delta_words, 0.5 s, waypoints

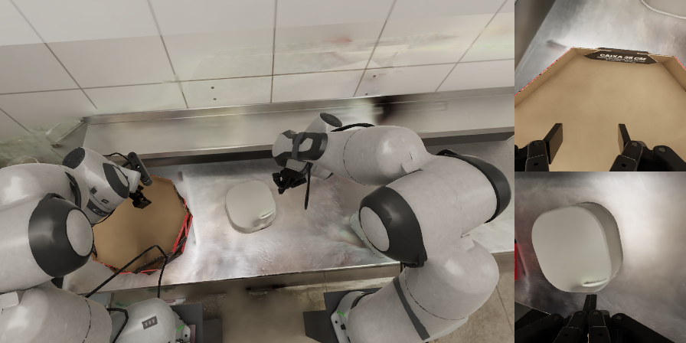R 76 1025 402, -34 91 -23, 93 37 10, 1. L -413 1036 385, 17 98 7, 55 -4 -83, 63. Camera 1213, -1 91 42, 100 1 0

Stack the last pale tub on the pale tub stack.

R right 3 down 23 away 15 ccw 3 close 1 L right 91 up 3 near 5 tipaway 3 cw 10 tipright 3 open 9
